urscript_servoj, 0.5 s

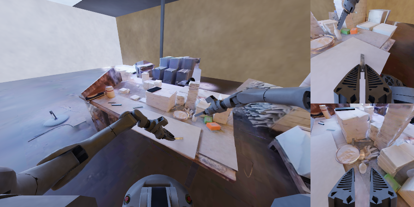R joints 23 -61 -120 -68 81 -22 25, 570 -367 94, 56 31 -77, 49 -87 0, 63. L joints 40 29 45 -98 -9 38 -52, 360 -107 37, 11 -74 -66, -99 -15 0, 17. Base. Camera -117 25 610, 86 0 -51, 0 -100 0
servoj([0.4065, -1.0591, -2.0881, -1.1832, 1.4215, -0.3785, 0.4351]) # right
rq_move(121) # right
servoj([0.6974, 0.5146, 0.7815, -1.7019, -0.1647, 0.6708, -0.9122]) # left
rq_move(219) # left
set_base([0.000, 0.000, 0.0000])

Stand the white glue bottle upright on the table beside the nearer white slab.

servoj([0.2785, -0.8942, -2.0542, -0.9516, 1.4614, -0.3107, 0.4836]) # right
rq_move(189) # right
servoj([0.6912, 0.5083, 0.7896, -1.6945, -0.1623, 0.6749, -0.9119]) # left
rq_move(159) # left
